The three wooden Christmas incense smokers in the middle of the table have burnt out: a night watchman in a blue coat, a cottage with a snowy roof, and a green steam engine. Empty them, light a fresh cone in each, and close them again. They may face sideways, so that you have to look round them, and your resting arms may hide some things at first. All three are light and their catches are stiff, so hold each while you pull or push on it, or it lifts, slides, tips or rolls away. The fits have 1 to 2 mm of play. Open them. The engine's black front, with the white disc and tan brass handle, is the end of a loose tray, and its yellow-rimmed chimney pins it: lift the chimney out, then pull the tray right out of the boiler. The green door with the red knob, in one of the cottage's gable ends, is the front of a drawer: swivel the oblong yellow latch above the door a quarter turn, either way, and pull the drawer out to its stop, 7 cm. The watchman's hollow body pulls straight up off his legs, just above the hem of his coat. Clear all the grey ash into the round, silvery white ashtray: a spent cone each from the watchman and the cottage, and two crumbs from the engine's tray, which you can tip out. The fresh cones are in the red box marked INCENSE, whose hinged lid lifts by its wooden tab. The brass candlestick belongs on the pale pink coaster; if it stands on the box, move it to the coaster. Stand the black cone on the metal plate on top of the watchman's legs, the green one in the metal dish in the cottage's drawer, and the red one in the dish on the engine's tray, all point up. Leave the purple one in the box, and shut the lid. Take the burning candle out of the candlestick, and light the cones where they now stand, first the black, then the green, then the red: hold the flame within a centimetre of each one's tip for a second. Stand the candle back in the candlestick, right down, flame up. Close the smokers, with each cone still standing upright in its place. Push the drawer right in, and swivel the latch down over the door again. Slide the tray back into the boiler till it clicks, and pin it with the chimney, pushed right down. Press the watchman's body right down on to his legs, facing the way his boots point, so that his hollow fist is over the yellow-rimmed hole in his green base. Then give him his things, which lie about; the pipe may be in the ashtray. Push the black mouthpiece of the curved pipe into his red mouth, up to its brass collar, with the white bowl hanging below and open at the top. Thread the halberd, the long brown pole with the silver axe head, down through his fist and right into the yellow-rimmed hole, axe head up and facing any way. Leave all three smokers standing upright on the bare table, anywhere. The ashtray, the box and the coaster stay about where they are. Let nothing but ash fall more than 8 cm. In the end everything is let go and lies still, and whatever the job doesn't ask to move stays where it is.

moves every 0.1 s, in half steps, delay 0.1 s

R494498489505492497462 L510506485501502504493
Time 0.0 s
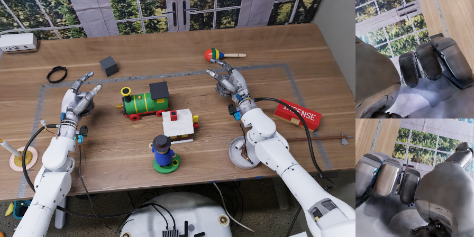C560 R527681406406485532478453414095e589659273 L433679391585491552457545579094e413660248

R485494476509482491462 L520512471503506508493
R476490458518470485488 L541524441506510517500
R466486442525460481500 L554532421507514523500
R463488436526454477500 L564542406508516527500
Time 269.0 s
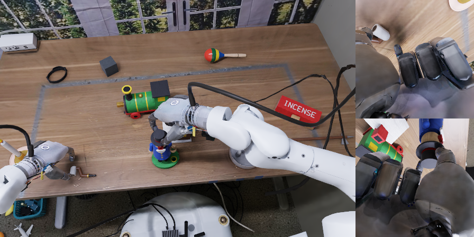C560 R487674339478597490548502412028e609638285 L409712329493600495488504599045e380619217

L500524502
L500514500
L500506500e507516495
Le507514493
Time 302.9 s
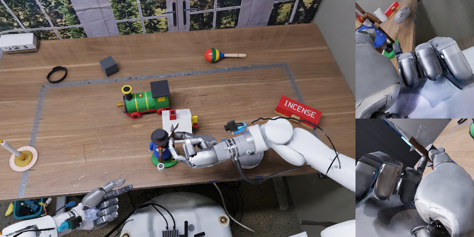C560 R496673337423497563563505578006e617635274 L460694309591472532531595495035e393634200

R498514498
R498516498
R498514498e501494510
R500506498e502490510
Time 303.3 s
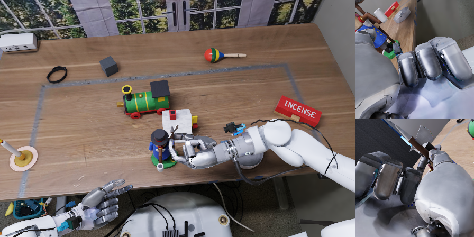C560 R496675337423497563563505577006e617635274 L460694309591472532531595495035e393634200

R500500500
hold
hold
hold
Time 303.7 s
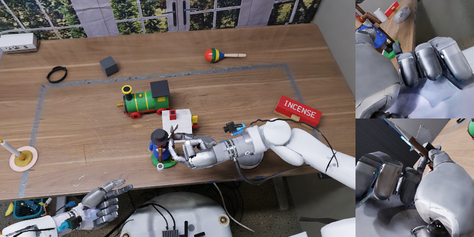C560 R496675337422497563563505578006e617633276 L460694309591472532531595495035e393634200

hold
R500500498500500500516
R500500498502500500516
R500502500500500500510
hold
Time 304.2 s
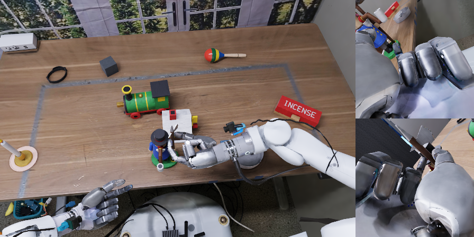C560 R496675337422497563563505578017e617633276 L460694309591472532531595495035e393634200

hold
hold
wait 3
R514500488
R528500478
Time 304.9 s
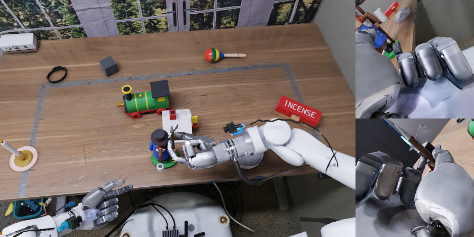C560 R496675337422497563563505578018e618632275 L460694309591472532531595495035e393634200

R546496478489506504500
R559488484479512507500
R558482505464518509500
R549476523454522511500
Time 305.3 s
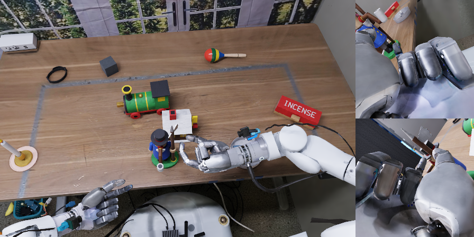C560 R508673335428504570569520570018e623623272 L460694309591472532531595495035e393634200

R544472531452524513500
R544472533452524513500
R542472530452524511500
R542472530452522511500
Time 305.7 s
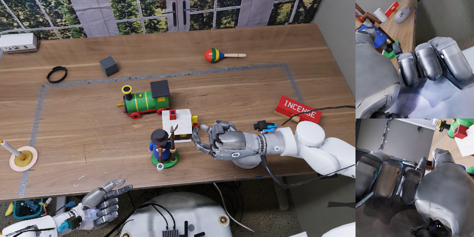C560 R516667342439522577576546547018e627614271 L460694309591472532531595495035e393634200

R535476525460518510500
R533476523466518509500
R524482518477512507500
R517488511485508504500e504508472
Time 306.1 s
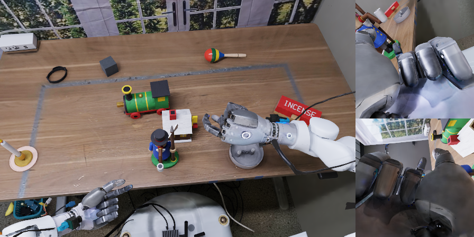C560 R524662348448540575576562519018e628607267 L460694309591472532531595495035e393634200

R507496505492504501500e503512478
R503496505
hold
hold
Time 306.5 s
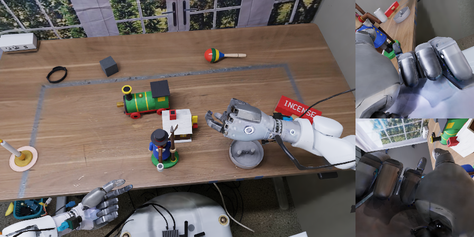C560 R525661349449542575576563516018e629608264 L460694309591472532531595495035e393634200

hold
hold
hold
hold
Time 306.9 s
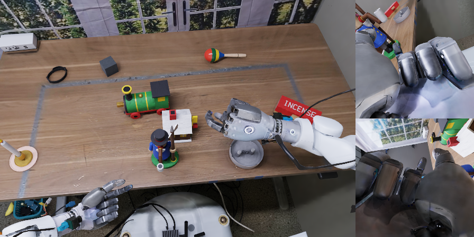C560 R525661349449542575576563516018e629608264 L460694309591472532531595495035e393634200

hold
hold
hold
hold
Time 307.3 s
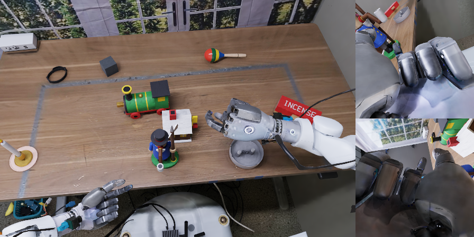C560 R525661349449542575576563516018e629608264 L460694309591472532531595495035e393634200

hold
hold
hold
hold
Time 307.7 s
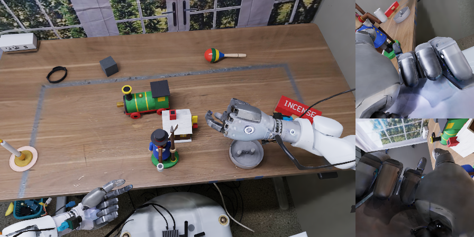C560 R525661349449542575576563516018e629608264 L460694309591472532531595495035e393634200

done
